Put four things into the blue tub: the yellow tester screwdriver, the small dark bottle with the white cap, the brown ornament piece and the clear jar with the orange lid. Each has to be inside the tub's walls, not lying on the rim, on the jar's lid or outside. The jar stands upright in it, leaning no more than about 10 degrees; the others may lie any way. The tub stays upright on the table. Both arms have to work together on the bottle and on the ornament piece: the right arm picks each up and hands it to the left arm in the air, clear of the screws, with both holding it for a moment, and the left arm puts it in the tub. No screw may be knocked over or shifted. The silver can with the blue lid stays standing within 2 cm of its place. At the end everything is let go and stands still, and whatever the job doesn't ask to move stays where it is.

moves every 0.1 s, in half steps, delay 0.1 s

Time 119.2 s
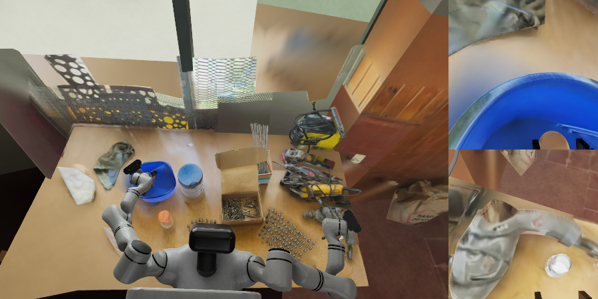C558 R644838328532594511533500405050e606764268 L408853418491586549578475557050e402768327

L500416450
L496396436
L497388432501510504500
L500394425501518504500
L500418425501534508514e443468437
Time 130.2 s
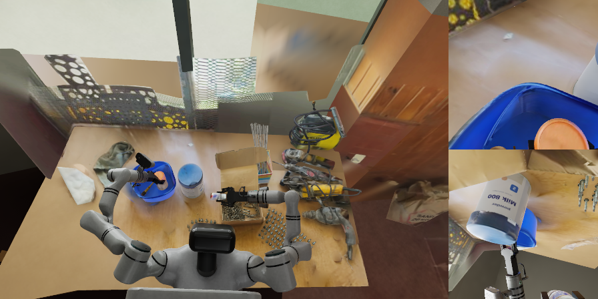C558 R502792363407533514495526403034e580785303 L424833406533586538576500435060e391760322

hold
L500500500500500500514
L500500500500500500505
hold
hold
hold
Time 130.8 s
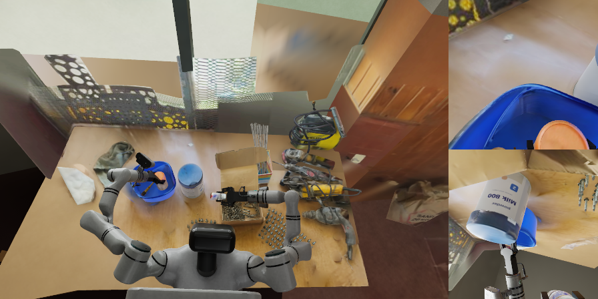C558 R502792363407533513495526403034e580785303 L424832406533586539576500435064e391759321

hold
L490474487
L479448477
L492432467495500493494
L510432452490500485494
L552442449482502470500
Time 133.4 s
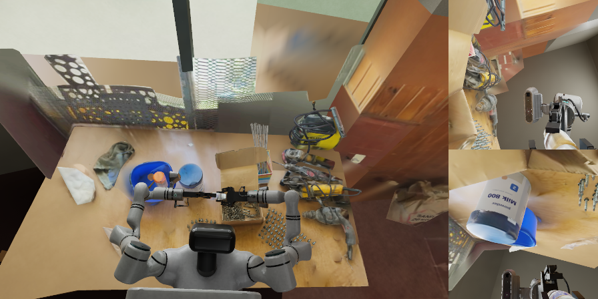C558 R502792363407533513495526403034e580785303 L500791363600500495498403474059e412784315

hold
hold
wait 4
L500500500500500500460
L500500500500500500460
L500500500500500500460
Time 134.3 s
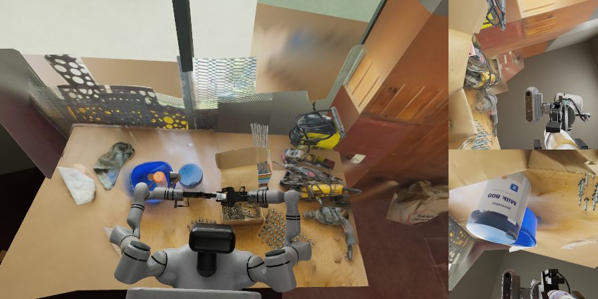C558 R502792363407533514495526403034e580785303 L501791363600500495498403474040e412784315

L498504502500500502467
L498504502500500502467
L498504502500500500467
L498504500
hold
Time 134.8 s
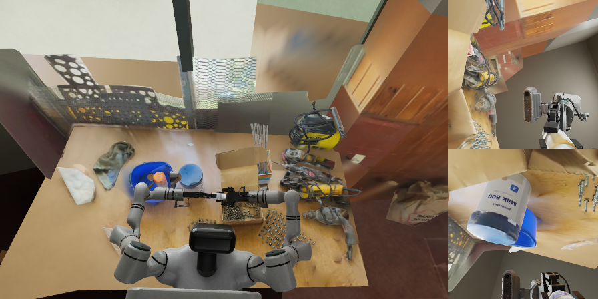C558 R502792363407533514495526403034e580785303 L501791363600499495498403474034e412784315

hold
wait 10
R500500500500500500519
R500500500500500500518
R500502500500500500516
R502510502 L502492502
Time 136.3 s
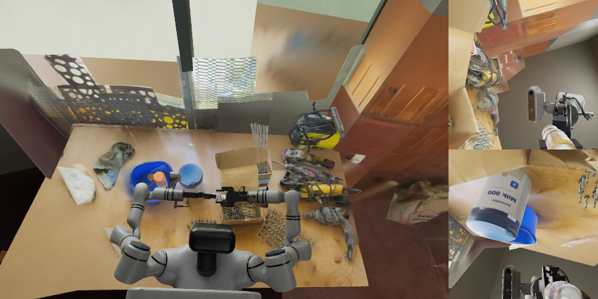C558 R502791363406532513495526404050e580785303 L500792363600500495499403475034e412784315

R500508502 L502494502
R500508502 L502496500
R502508502 L500496500
R502508500 L500494500
R528508498500500498512 L468496502
R556508497500500498512 L436496504500500500490
R586510497498502496508 L401504515500498518490
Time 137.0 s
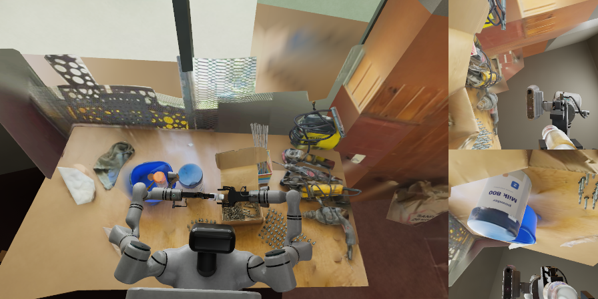C558 R505791362406531513496527404058e581785303 L496792363600500495499403474034e410782316

R600512495 L383512519502498534490
R580512496 L379520530504494548490
R556512495 L385524531503494556490
R528510496 L387524533505494558490
R514510498 L391526532505496558490
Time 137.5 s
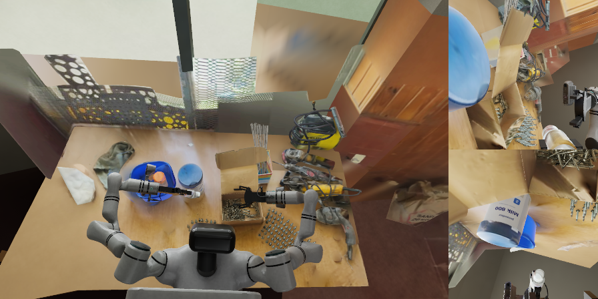C558 R523791362406532513495527404063e589780302 L465798370591541500540412475034e394766318

R506508497 L395526534503496558490e475432523
R506510497 L397522533503496558490e485436524
R504510498 L404520535505496558490
R504510498 L406520534503496558490
R506510497 L408520536503496558490
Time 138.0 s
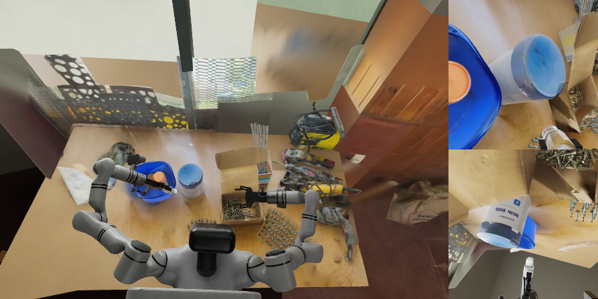C558 R523791362406532513496527404063e589780302 L440805377562578504577440477034e388751323

R506510499 L410518538503496556490
R506510499 L414522539503496556490
R504510498 L417524541503496558490
R504508498 L428554539505498552490
R504508498 L439582540504498544490
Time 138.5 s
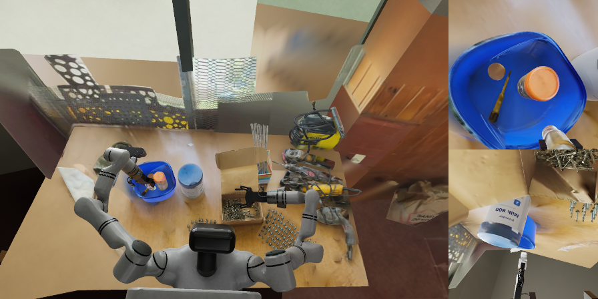C558 R523791362406532513495526404063e589780302 L416813387514599508597487481034e392742330

R504510498 L467610524499500524490
R504510499 L494620519501502508490
R504510499 L505604505e529562502
R504510498 L504582501e526550501
R504510498 L506556503
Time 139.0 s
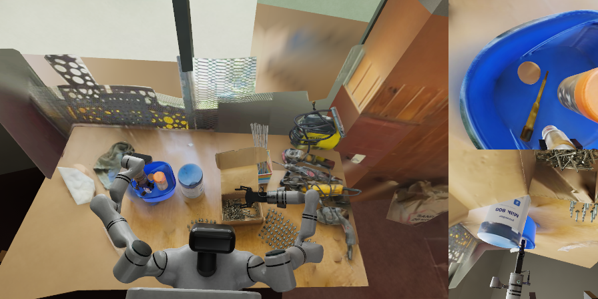C558 R523791362406532513495526404063e589780302 L409839392498600509598504481034e399752334

R504510498 L506542501
R504510499 L504522501
R504510499 L504506499
R504510498
R504510498
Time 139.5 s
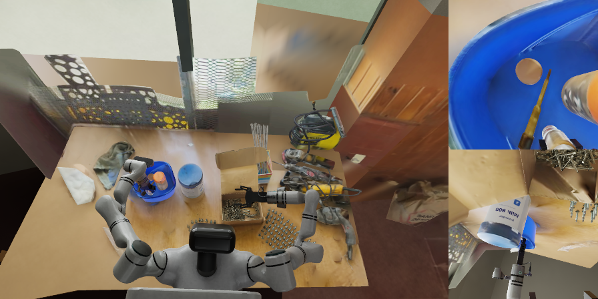C558 R523791362406532513495526404063e589780302 L410846392498600509598503481034e402757334

R504510498
R504510499
R504510499
R504510498
R504510498
R504510498
R504510499
R504510499
R504510498
R504510498 L500502500500500500517
R504510498 L500502500500500500517
R504510498 L498500500500500500515
R504510498
R504510499
R504510499
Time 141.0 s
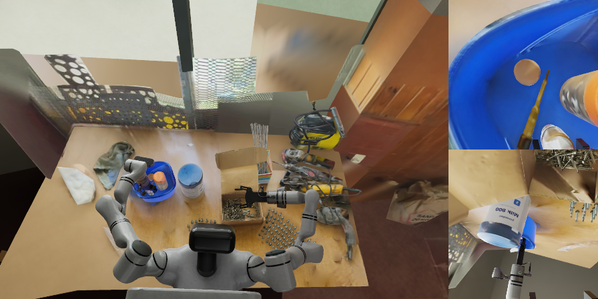C558 R523791362406532513495526404063e589780302 L410846392498600509598503481050e402756334

R504508498
R504508498 L500476498
R504506498 L499450496
R504506498 L499418496
R504506498 L497398492
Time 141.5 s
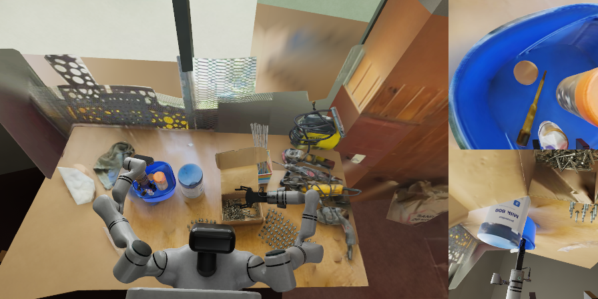C558 R523791362406533513495526404063e589780302 L410837391498600508598503481050e399752334

R504506499 L499396496
R504506499 L497404494
R502506500 L499430496
R502506500 L500452498
R502506500 L500478498
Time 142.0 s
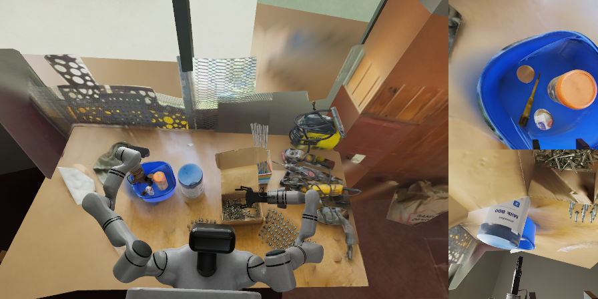C558 R523792362406533513495526404063e589780302 L410816390498600508598503481050e396743334

R502504500 L500492502
R502504498
R502504498
R502506500
R502506500
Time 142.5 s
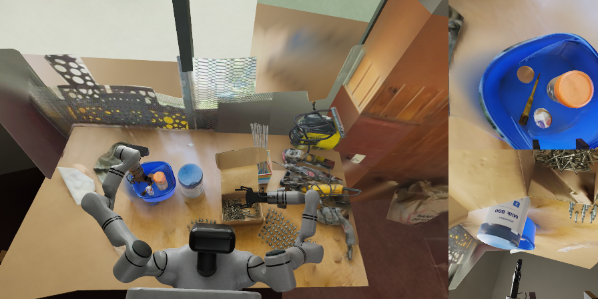C558 R523792362406533513495526404063e589780302 L410815390498600509598503481050e395742334

R502504500
R500504500
R500504500
R500504500
R500504500
R500504500
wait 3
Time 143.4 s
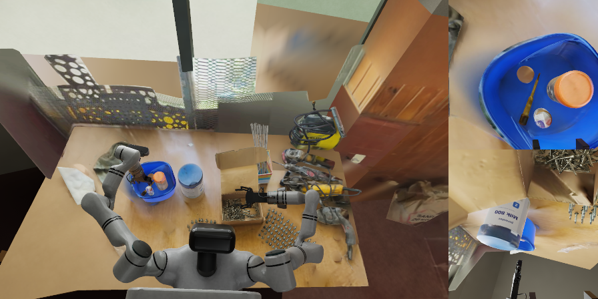C558 R523792362407533513495526403063e589780302 L410815390498600509598503481050e395742334

hold
hold
hold
hold
hold
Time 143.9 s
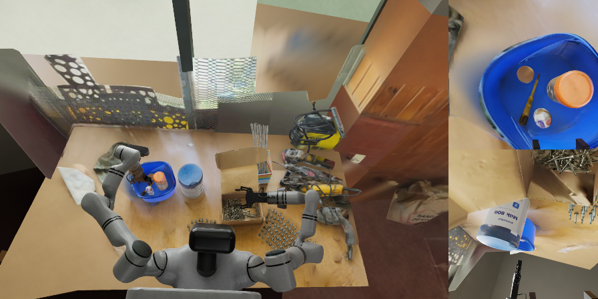C558 R523792362407533513495526403063e589780302 L410815390498600509598503481050e395742334

hold
hold
hold
hold
hold
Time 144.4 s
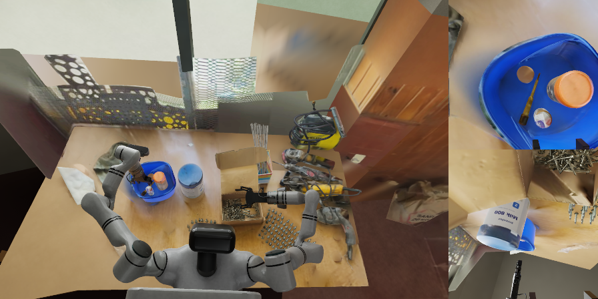C558 R523792362407533513495526403063e589780302 L410815390498600509598503481050e395742334

done
